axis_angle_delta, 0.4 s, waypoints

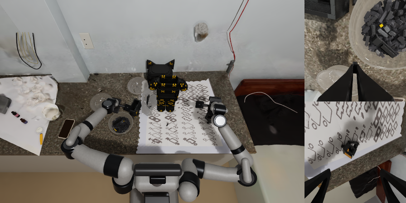R 395 -357 238, 36 -12 -92, 90 -19 38, 89. L 477 272 106, 16 8 -98, -97 22 -14, 6. Camera -121 22 1140, 54 -1 -84, -1 -100 0

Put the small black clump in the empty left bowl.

right position: 3.9 -4.9 -8.7; rotation: 0.63 0.36 -0.69 28.3
left position: 6.2 8.2 -0.7; rotation: -0.14 -0.24 0.96 16.8; gripper: 0.0
